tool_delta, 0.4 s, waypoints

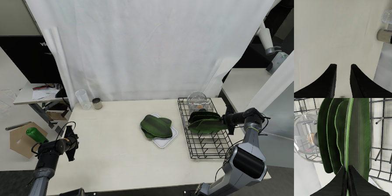R 465 660 466, -9 85 51, -5 51 -86, 2. L -359 676 334, -12 82 57, -16 -58 80, 19. Camera 913, 2 72 70, 100 -3 0

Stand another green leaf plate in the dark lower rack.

R505517548491500499498 L500500500500500500501
